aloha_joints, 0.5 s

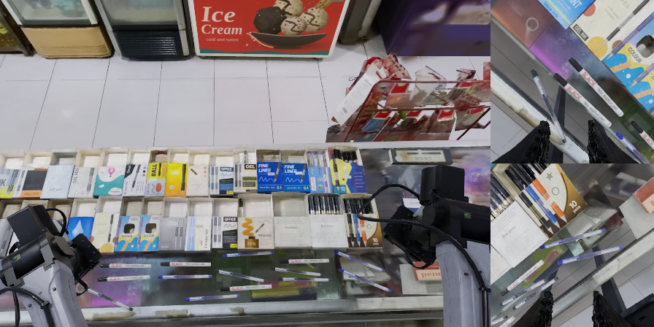R joints -14 76 80 -83 2 28, 234 -292 226, 17 -8 -98, -67 -74 -6, 29. L joints 35 77 66 -66 0 -10, 219 387 166, 19 14 -97, 70 -71 3, 28. Camera 40 48 934, 48 -3 -88, -4 -100 1
[0.612, 1.338, 1.158, -1.149, -0.006, -0.172, 0.30, -0.241, 1.325, 1.405, -1.453, 0.037, 0.485, 0.31]

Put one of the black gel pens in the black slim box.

[0.755, 1.469, 1.071, -1.009, -0.022, -0.304, 0.29, -0.323, 1.305, 1.302, -1.424, 0.029, 0.687, 0.30]
